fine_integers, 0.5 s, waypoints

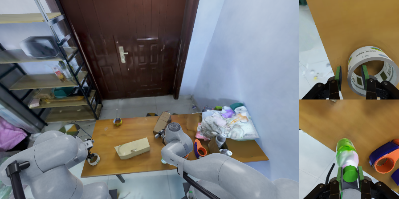R 254 -152 194, 0 0 -100, 64 -77 0, 32. L 312 509 29, 0 0 -100, -18 -98 0, 42. Camera -97 5 1118, 70 -5 -71, -8 -100 -1
25369,-15237,19417,-29530,-10674,-71,3184,31184,50879,2898,-31289,2760,-1,4214

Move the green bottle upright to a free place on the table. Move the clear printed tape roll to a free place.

25334,-15352,18045,-29566,-10643,-62,37,31176,50900,2900,-31290,2739,-21,4156
